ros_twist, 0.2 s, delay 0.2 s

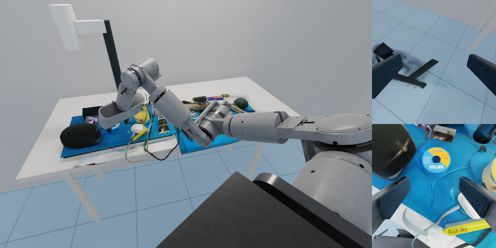R 665 -228 85, 57 4 -82, 8 -100 1, 70. L 516 411 -230, 74 0 -67, 2 -100 2, 94. Base. Head -43 38. Camera 40 -39 551, 58 -54 -61, -68 -73 0

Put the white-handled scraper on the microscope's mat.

right_twist: {linear: {x: -0.083, y: 0.024, z: -0.017}, angular: {x: -0.20, y: 0.23, z: 0.76}}
right_gripper: {position: 0.070}
left_twist: {linear: {x: 0.000, y: 0.000, z: 0.000}, angular: {x: 0.00, y: 0.00, z: 0.00}}
left_gripper: {position: 0.094}
cmd_vel: {linear: {x: 0.000, y: 0.000}, angular: {z: 0.00}}
head: {pan: 0.00, tilt: 0.00}
